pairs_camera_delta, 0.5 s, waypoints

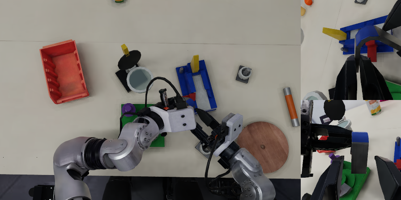R 106 38 725, -66 -68 32, 69 -39 60, 39. L 69 1 732, 58 -41 71, 23 91 34, 5. Camera 851, 0 -21 -98

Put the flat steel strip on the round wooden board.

R: position x=-6 y=-7 z=+3 rotation rx=+0.3 ry=+0.1 rz=+0.1 grip=-31 | L: position x=+0 y=+0 z=+0 rotation rx=+0.0 ry=-0.1 rz=+0.0 grip=-5
